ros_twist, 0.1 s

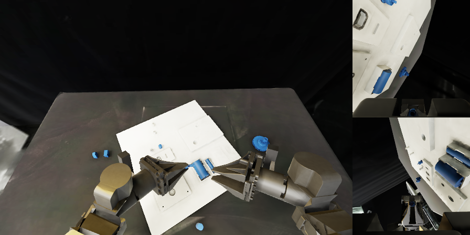R 258 -80 149, 51 80 -31, -51 0 -86, 27. L 289 0 125, 58 -74 -34, 51 0 86, 10. Camera 173 26 553, 56 -3 -83, -7 -100 -1

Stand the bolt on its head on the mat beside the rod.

right_twist: {linear: {x: -0.008, y: 0.003, z: -0.012}, angular: {x: -0.03, y: 0.04, z: 0.00}}
right_gripper: {position: 0.028}
left_twist: {linear: {x: 0.000, y: 0.000, z: 0.000}, angular: {x: 0.00, y: 0.00, z: 0.00}}
left_gripper: {position: 0.000}
